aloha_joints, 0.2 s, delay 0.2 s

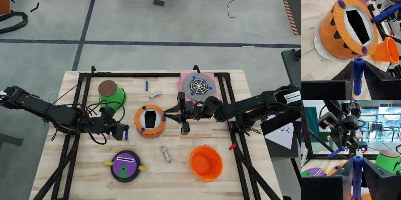R joints -2 78 27 51 -4 0, 5 -54 245, -3 100 0, 100 3 0, 13. L joints -18 64 47 -25 -23 -74, -44 128 208, 15 -77 -62, -48 -60 64, 13. Camera -254 5 919, 44 1 -90, -1 -100 -2
[-0.319, 1.119, 0.817, -0.428, -0.400, -1.285, 0.16, -0.029, 1.360, 0.464, 0.892, -0.070, 0.005, 0.16]

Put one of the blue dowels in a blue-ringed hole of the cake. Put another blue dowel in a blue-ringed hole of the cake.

[-0.343, 1.117, 0.795, -0.296, -0.456, -1.043, 0.00, -0.029, 1.360, 0.463, 0.891, -0.070, 0.005, 0.00]
